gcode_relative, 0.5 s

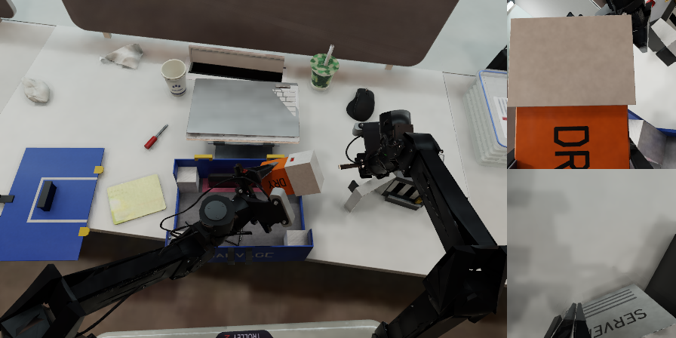R 412 -312 118, 36 4 -93, 8 -100 -1, 0. L 340 -84 211, 67 -74 -10, -53 -38 -75, 68. Camera 4 8 850, 49 -5 -87, -4 -100 4

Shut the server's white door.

T1 G91 G1 X-43.9 Y-9.7 Z-11.7 A0.1 B-0.1 C0.1 S0.0
T2 G91 G1 X-5.3 Y6.4 Z-3.0 A-1.6 B11.4 C11.0 S27.0
